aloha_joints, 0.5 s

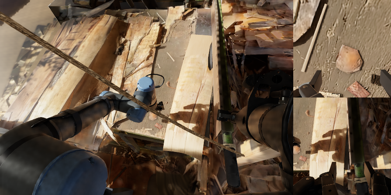R joints -73 -54 -112 -76 81 15, 376 -288 443, 49 -2 -87, -2 -100 1, 45. L joints -97 -110 -113 -47 90 -31, 510 27 53, 0 0 -100, 40 -92 0, 88. Camera 161 -121 861, 48 22 -85, 23 -97 -12
[-1.687, -1.917, -1.979, -0.819, 1.573, -0.541, 1.00, -1.278, -0.945, -1.946, -1.334, 1.410, 0.262, 0.51]

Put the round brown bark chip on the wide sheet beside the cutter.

[-1.687, -1.954, -1.987, -0.774, 1.573, -0.530, 0.93, -1.278, -0.945, -1.946, -1.334, 1.410, 0.262, 0.51]
